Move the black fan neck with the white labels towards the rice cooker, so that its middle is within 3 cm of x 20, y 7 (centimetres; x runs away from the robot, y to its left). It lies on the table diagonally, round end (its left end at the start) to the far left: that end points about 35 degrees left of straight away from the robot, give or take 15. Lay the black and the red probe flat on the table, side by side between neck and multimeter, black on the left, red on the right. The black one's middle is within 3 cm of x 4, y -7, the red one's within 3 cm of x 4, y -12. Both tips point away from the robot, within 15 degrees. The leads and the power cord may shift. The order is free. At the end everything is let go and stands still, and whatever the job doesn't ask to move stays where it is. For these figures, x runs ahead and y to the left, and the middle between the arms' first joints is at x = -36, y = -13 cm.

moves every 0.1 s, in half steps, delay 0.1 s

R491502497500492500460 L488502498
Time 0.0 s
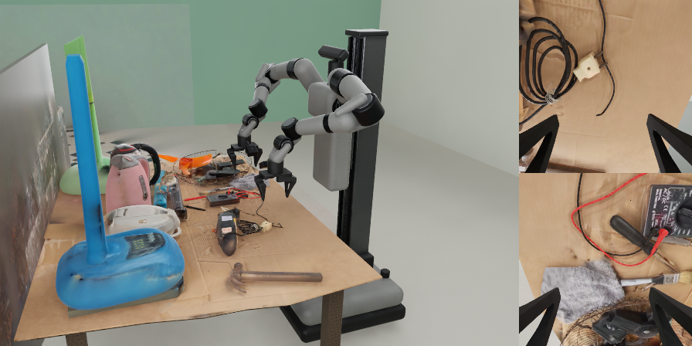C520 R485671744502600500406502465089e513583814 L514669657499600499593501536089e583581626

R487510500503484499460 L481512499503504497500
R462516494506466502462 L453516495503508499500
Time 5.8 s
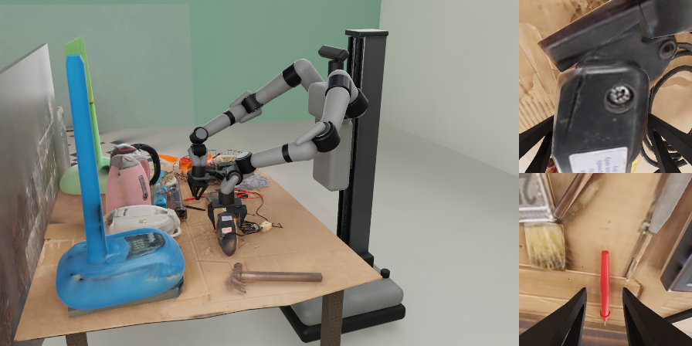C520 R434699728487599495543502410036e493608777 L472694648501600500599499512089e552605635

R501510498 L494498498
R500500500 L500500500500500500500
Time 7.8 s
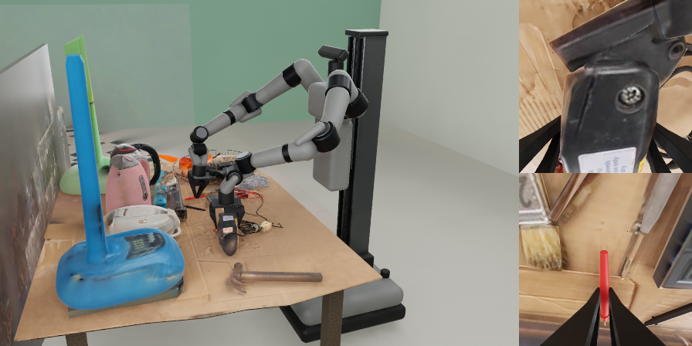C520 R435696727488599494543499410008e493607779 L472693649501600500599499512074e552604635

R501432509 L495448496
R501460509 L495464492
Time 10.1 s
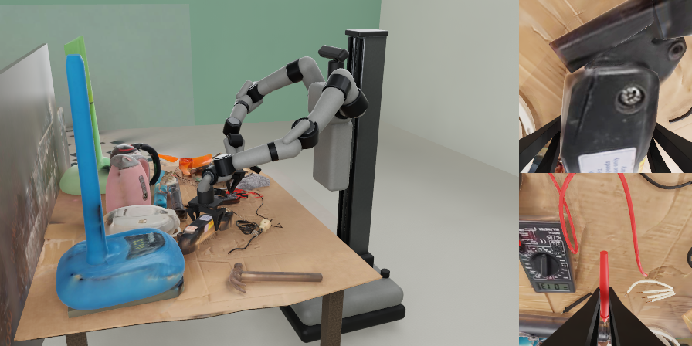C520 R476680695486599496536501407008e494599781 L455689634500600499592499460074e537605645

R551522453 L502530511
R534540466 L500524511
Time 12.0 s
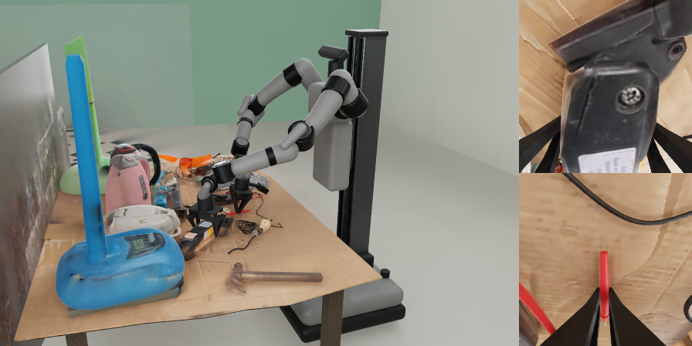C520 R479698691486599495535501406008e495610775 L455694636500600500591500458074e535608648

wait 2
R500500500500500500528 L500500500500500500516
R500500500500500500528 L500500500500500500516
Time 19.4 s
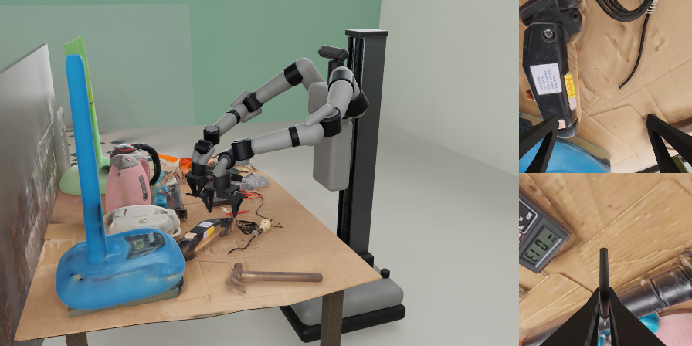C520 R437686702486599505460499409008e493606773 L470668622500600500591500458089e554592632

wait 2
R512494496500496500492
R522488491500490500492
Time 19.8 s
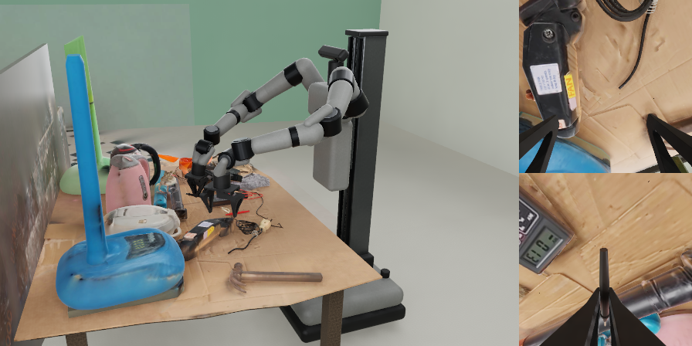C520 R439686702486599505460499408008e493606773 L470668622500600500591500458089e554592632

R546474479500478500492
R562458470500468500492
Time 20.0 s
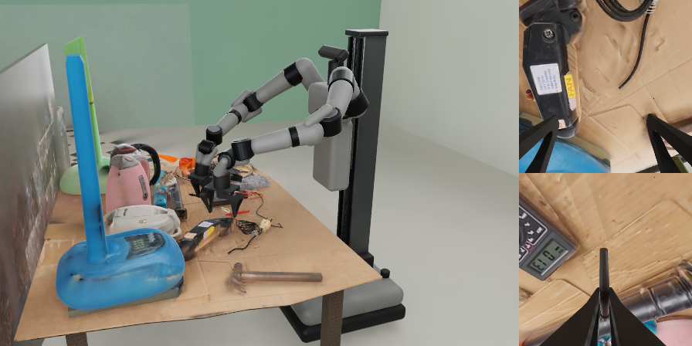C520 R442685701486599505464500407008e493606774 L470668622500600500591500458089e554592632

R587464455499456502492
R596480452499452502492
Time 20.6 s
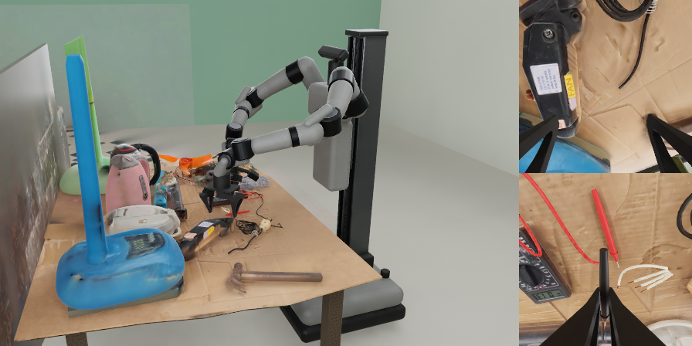C520 R472681690487599500510502401008e493602775 L470668622500600500591500458089e554592632

R567504456497464503492
R554516464497472501492
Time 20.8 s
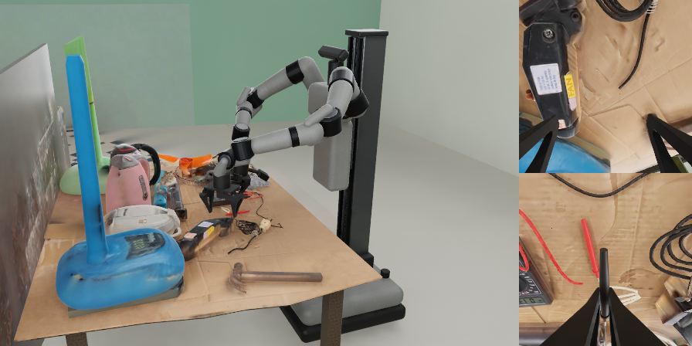C520 R482682684487599498527501404008e493603772 L470668622500600500591500458089e554592632

R528540476497484501492
R510560484497492501492
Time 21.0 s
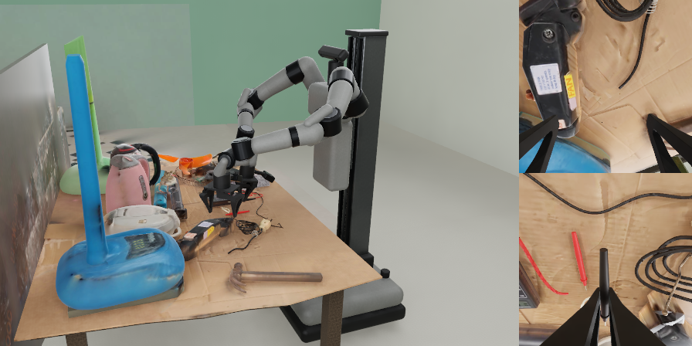C520 R485683682486599496532501405008e493604770 L470668622500600500591500458089e554592632

R497568497
R495558496
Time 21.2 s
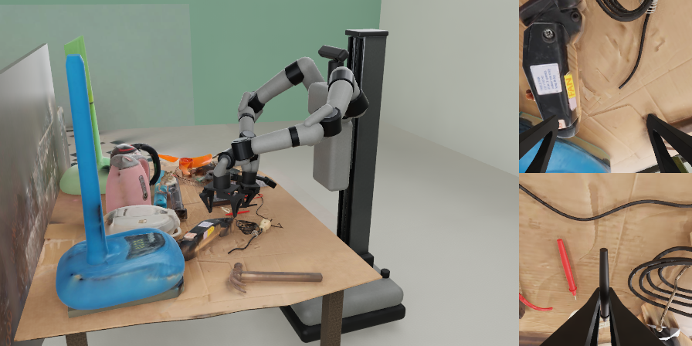C520 R486689681486599496534501406008e494607768 L470668622500600500591500458089e554592632

R487538489
R488526485
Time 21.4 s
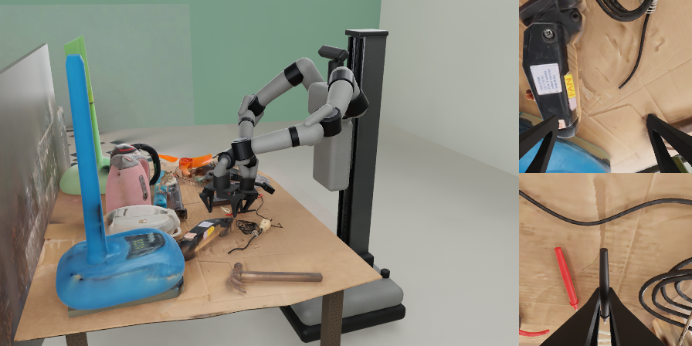C520 R484694681486599497533502406008e494610767 L470668622500600500591500458089e554592632

R486516486
R487512489
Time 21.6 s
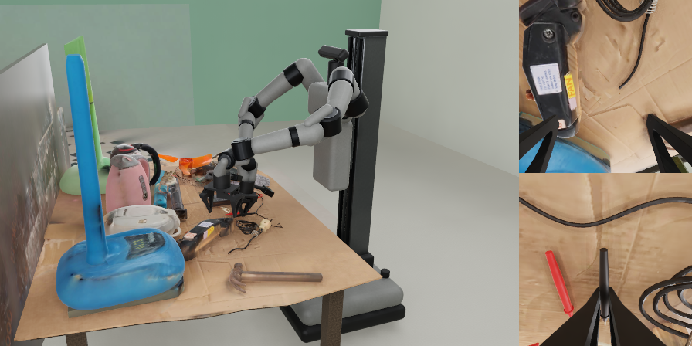C520 R483698681486599497534502406008e494611765 L470668622500600500591500458089e554592632

R491506490
R495500492
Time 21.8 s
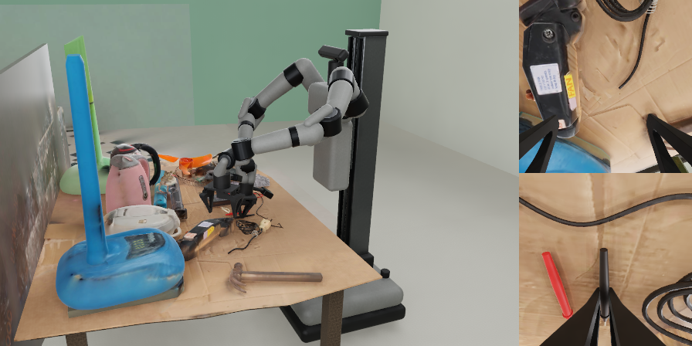C520 R483698681486599497534502406008e495611765 L470668622500600500591500458089e554592632

R496500492
R496500494
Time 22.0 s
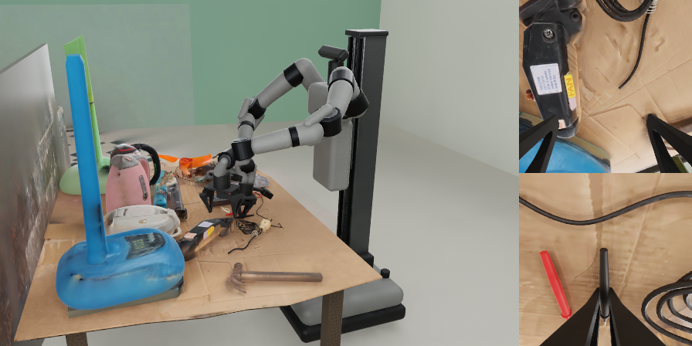C520 R483698680486599497534502406008e495611764 L470668622500600500591500458089e554592632

R496500494
R494500493
R496500494
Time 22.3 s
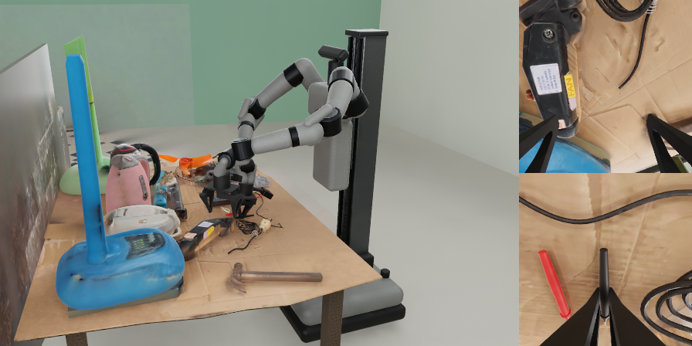C520 R483698680486599497535502406008e495612764 L470668622500600500591500458089e554592632

hold
hold
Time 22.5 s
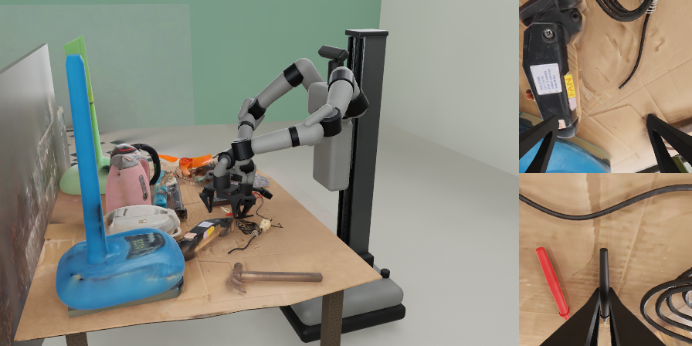C520 R482698680486599496535501406008e495612764 L470668622500600500591500458089e554592632

hold
hold
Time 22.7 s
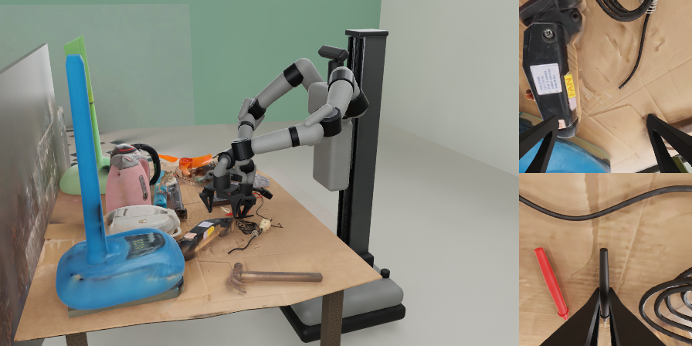C520 R482698680486599496535501406008e495612764 L470668622500600500591500458089e554592632

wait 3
R500500500500500500518
R500500500500500500518
R500500500500500500515
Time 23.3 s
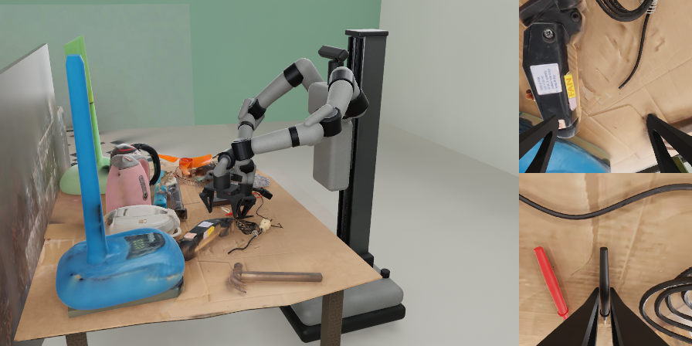C520 R482698680486599496535501406023e495612764 L470668622500600500591500458089e554592632

hold
hold
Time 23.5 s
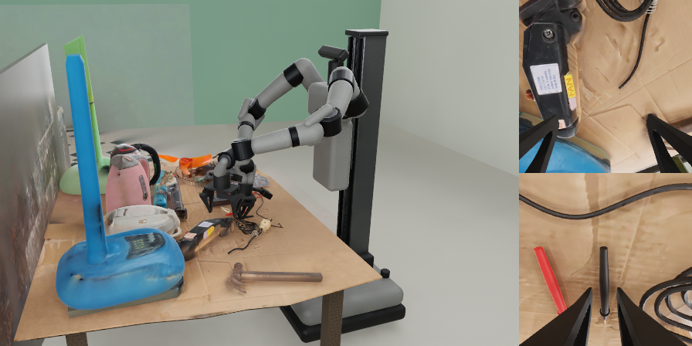C520 R482698680486599496535501406025e495612764 L470668622500600500591500458089e554592632

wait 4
R502490501
R500478500
R499454502
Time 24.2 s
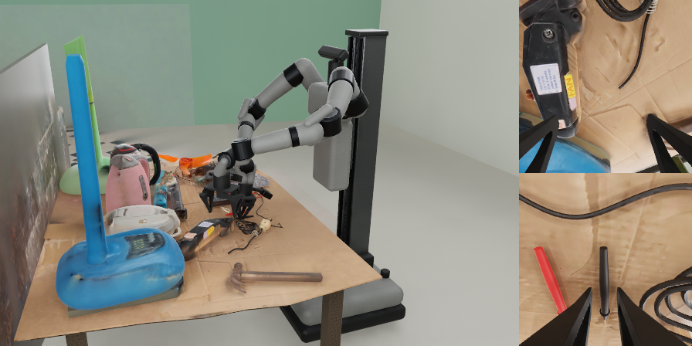C520 R483698679486599496535501406025e494611764 L470668622500600500591500458089e554592632

R499430502
R492424504
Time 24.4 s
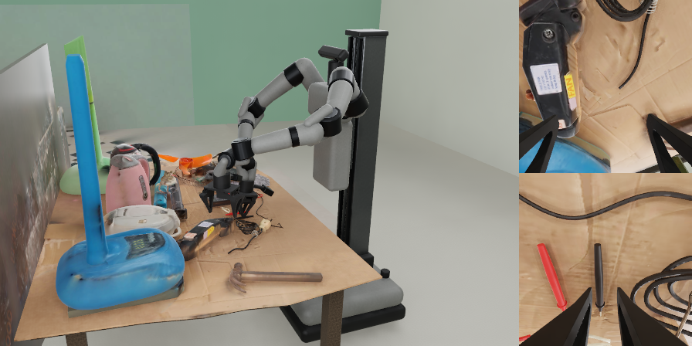C520 R484691678487599495536500407025e494608765 L470668622500600500591500458089e554592632

R493432506
R497446508
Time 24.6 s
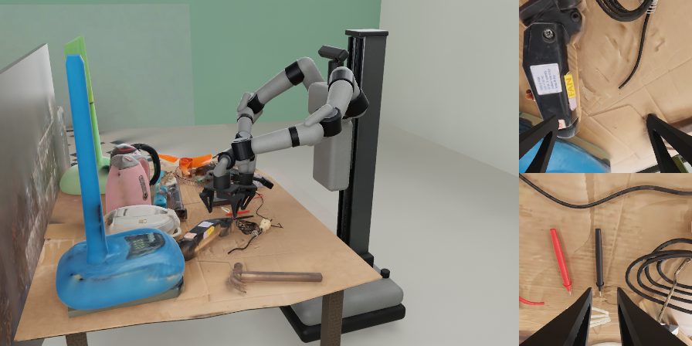C520 R483686678487599495536500407025e493606766 L470668622500600500591500458089e554592632

R497456508
R498470506
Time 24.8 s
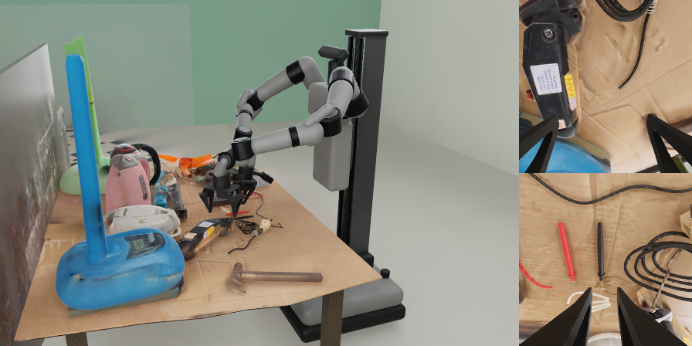C520 R483680678487599495536500407025e493603767 L470668622500600500591500458089e554592632

R498478506
R500488506
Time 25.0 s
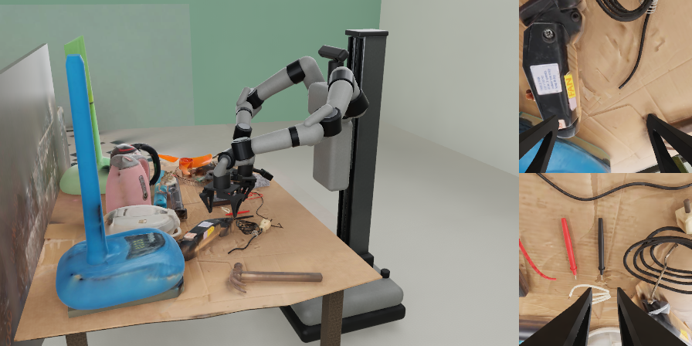C520 R483679678487599495536500407025e492602768 L470668622500600500591500458089e554592632

R500492506
R500496506
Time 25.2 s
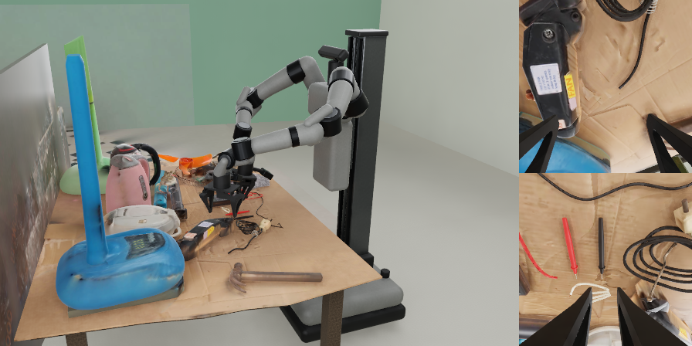C520 R483678678487599495536500407025e492601768 L470668622500600500591500458089e554592632

R501496504
R501496504
R501496504
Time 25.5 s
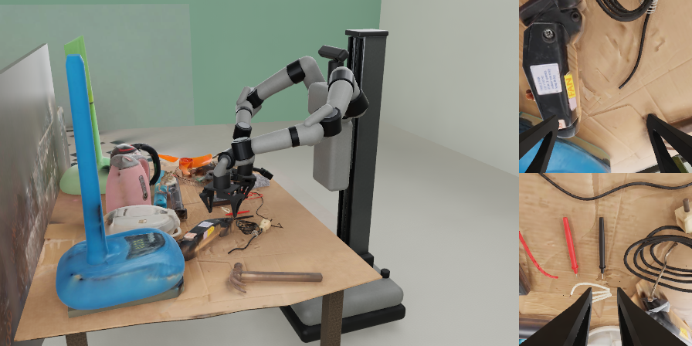C520 R483678679486599495536500407025e492601768 L470668622500600500591500458089e554592632

R501496503
hold
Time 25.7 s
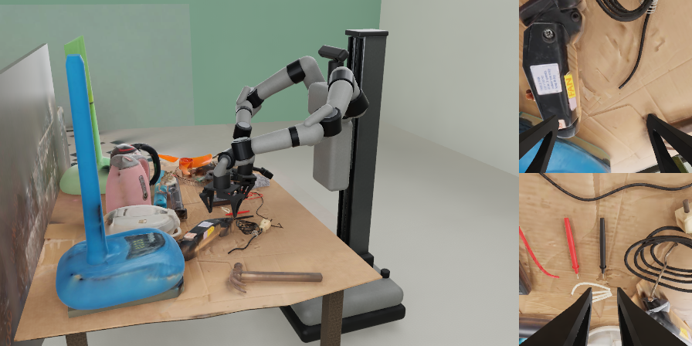C520 R483678679487599495536500407025e492601768 L470668622500600500591500458089e554592632

hold
hold
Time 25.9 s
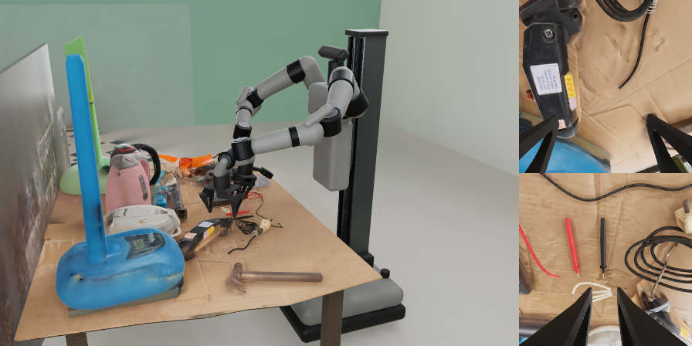C520 R483678679487599495536501407025e492601768 L470668622500600500591500458089e554592632

hold
hold
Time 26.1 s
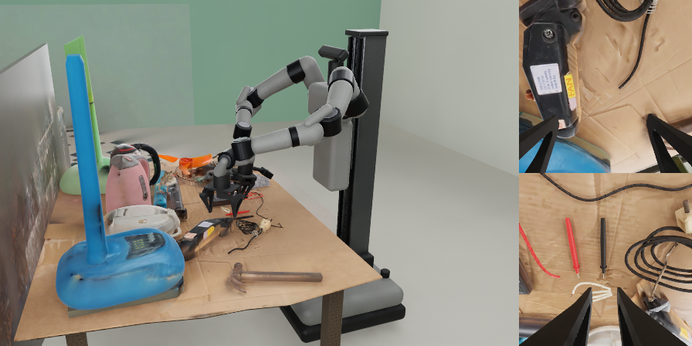C520 R483678679487599496536501407025e492601768 L470668622500600500591500458089e554592632

hold
hold
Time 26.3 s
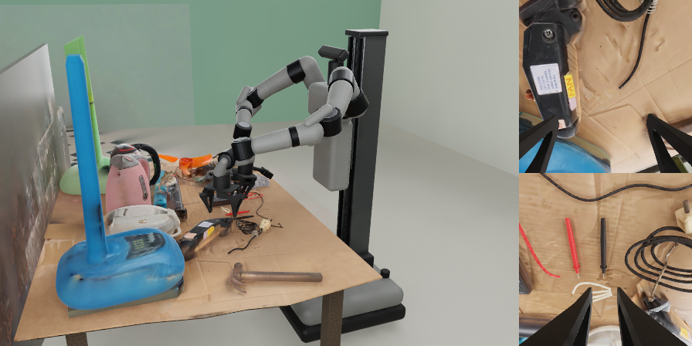C520 R483678679486599496536501407025e492601768 L470668622500600500591500458089e554592632

hold
hold
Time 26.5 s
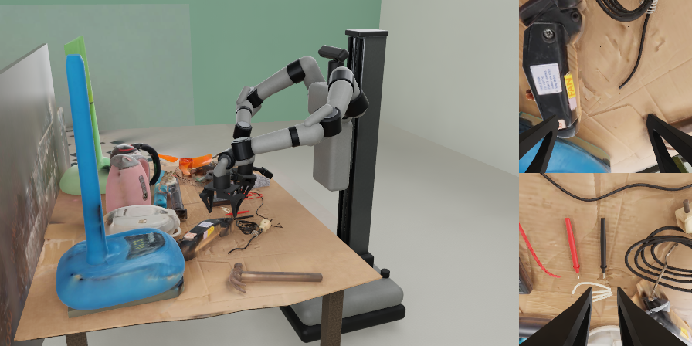C520 R483678679486599496536501407025e492601768 L470668622500600500591500458089e554592632

hold
hold
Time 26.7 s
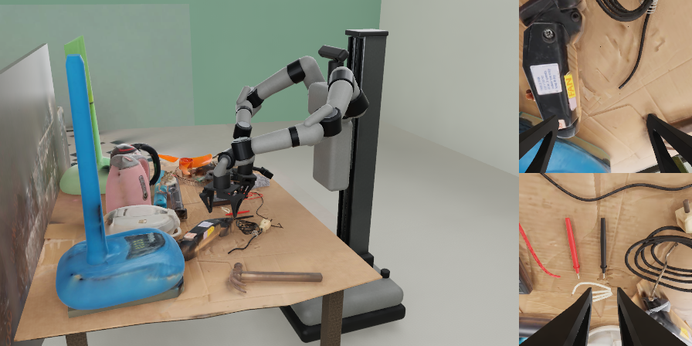C520 R483678679486599496536501407025e492601768 L470668622500600500591500458089e554592632

hold
hold
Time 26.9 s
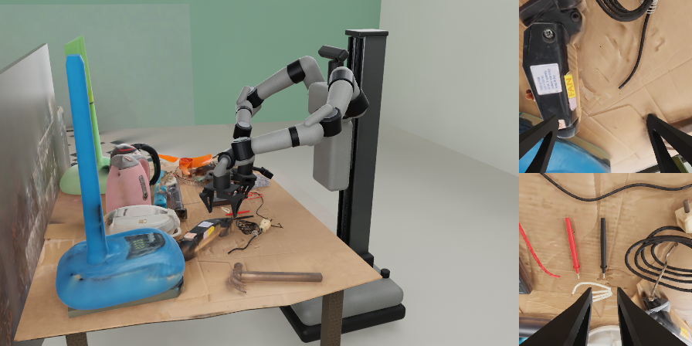C520 R483678679486599496536501407025e492601768 L470668622500600500591500458089e554592632

done
